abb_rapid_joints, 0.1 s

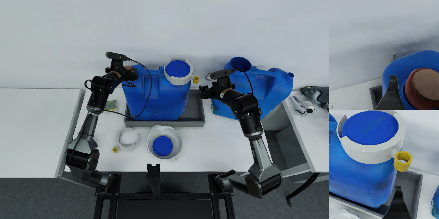R joints 22 73 -99 -4 64 1, 324 -173 426, 77 27 -58, 34 -94 0, 54. L joints -15 88 -103 -1 50 0, 440 177 399, 84 -22 -50, -26 -96 -1, 65. Camera -129 21 996, 51 -2 -86, 0 -100 2
T_ROB_R: MoveAbsJ [22.3,73.1,-99.1,-3.7,64.3,0.8], vmax, fine, tool0;
T_ROB_R: g_MoveTo 53.8;
T_ROB_L: MoveAbsJ [-15.3,88.2,-103.1,-1.1,49.8,0.0], vmax, fine, tool0;
T_ROB_L: g_MoveTo 65.3;

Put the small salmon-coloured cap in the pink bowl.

T_ROB_R: g_MoveTo 54.1;
T_ROB_L: MoveAbsJ [-15.2,88.9,-103.0,-1.5,48.7,0.4], vmax, fine, tool0;
T_ROB_L: g_MoveTo 65.5;
